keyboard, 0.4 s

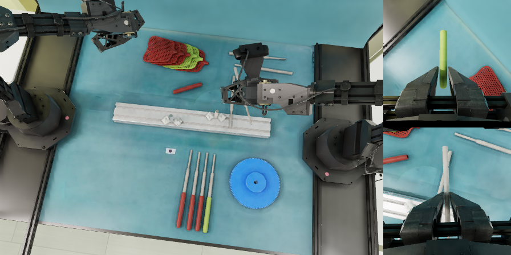R 160 778 347, -6 90 43, 99 -1 16, 8. L -226 763 523, -39 83 41, 76 3 65, 12. Camera 897, 1 96 29, 100 -1 0

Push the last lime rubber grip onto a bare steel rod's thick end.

R> a6 r12 s21 i1 q8 x8 L> d16 r5 s46 e16 x12
